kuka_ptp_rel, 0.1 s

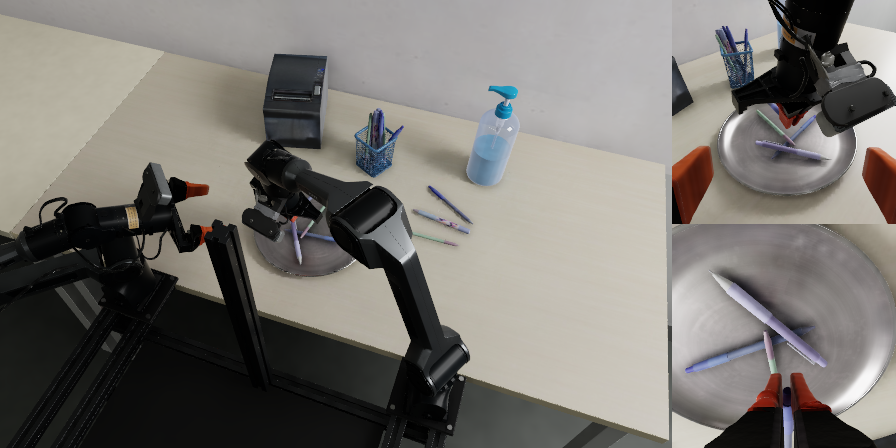R joints 54 122 -95 -14 65 -96, 238 65 93, 24 -2 -97, 22 97 4, 8. L joints -45 6 -5 1 23 -1, 127 177 190, 68 -66 -32, -70 -71 -3, 98. Camera -398 -278 1019, 56 21 -80, 36 -93 0

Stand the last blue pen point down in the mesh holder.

R: PTP_REL {A1 0.04, A2 -0.02, A3 0.06, A4 -0.01, A5 -0.03, A6 0.06}
R: GRIP(0.0)
L: GRIP(99.8)
